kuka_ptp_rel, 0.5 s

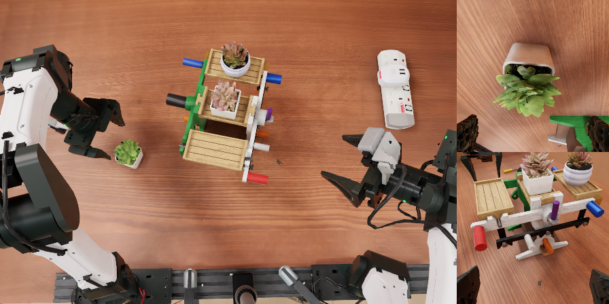R joints -21 51 45 -57 -63 -61, 212 -171 237, 51 76 -41, 83 -56 1, 75. L joints 13 109 83 -77 18 -56, 305 269 103, -13 -35 -93, 95 -32 -1, 73. Camera 27 19 880, 30 0 -95, -3 -100 -1

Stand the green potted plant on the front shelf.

L: PTP_REL {A1 2.88, A2 5.33, A3 1.46, A4 -1.91, A5 1.73, A6 5.55}
L: GRIP(73.9)
